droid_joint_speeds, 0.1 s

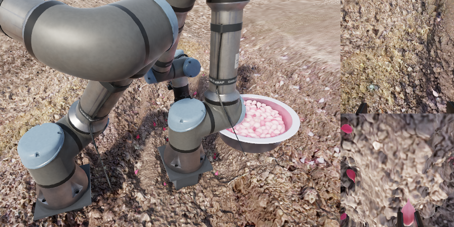R joints -83 -98 -144 -43 87 6, 282 -328 74, -26 -9 -96, 2 -100 9, 15. L joints -45 -53 -111 -86 70 41, 372 265 532, 47 -1 -88, 0 -100 1, 88. Camera -505 9 753, 75 -25 -61, -31 -95 0

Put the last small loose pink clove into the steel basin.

[0.00, 0.00, 0.00, 0.00, 0.00, 0.00, 1.00, 0.00, 0.00, 0.00, 0.00, 0.00, 0.00, 0.00]
